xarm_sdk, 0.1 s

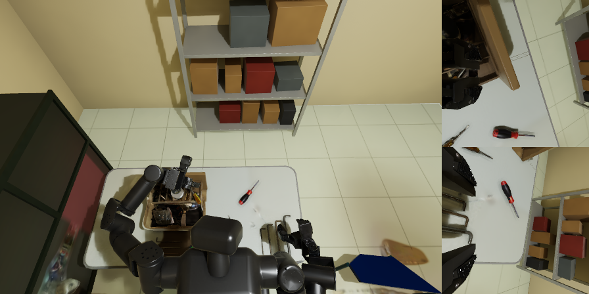R 267 -335 189, 79 20 -58, 25 -97 1, 82. L 474 151 194, 34 -26 -91, -37 -92 12, 15. Camera -112 -24 1392, 57 2 -82, 0 -100 -2
right.set_servo_cartesian([266.7, -334.9, 188.5, 178.7, -54.3, 15.5])
right.set_gripper_position(850)
left.set_servo_cartesian([474.3, 151.0, 194.0, 172.3, -23.9, -19.0])
left.set_gripper_position(151)

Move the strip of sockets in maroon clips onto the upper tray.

left.set_servo_cartesian([483.7, 146.6, 189.4, 172.2, -24.0, -18.2])
left.set_gripper_position(0)
